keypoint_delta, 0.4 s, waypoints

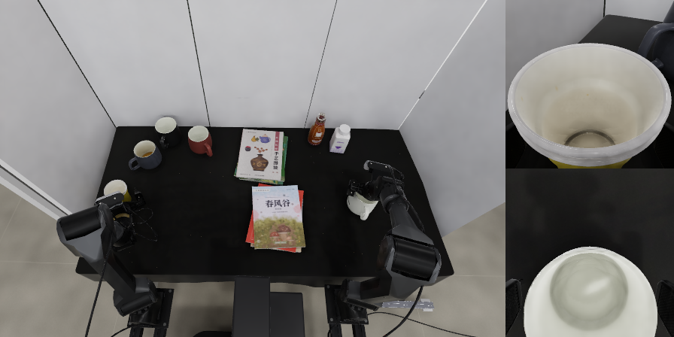R 402 891 449, 12 91 39, 96 0 -28, 99. L -456 938 455, -38 40 84, 91 0 41, 99. Camera 970, 1 85 52, 100 -1 0

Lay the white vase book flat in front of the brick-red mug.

R486441490494503497503503495 L515401490520543479509543483
